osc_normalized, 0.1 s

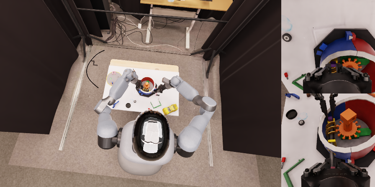R 478 -71 51, -10 53 -84, 97 -12 -19, 11. L 494 55 69, -5 -43 -90, 99 -12 1, 14. Camera -1 42 1400, 31 2 -95, 10 -99 1

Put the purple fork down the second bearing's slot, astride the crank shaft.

[0.010, 0.012, 0.017, 0.005, -0.005, -0.003, 0.50, 0.000, 0.000, 0.000, -0.004, 0.000, 0.001, 0.45]
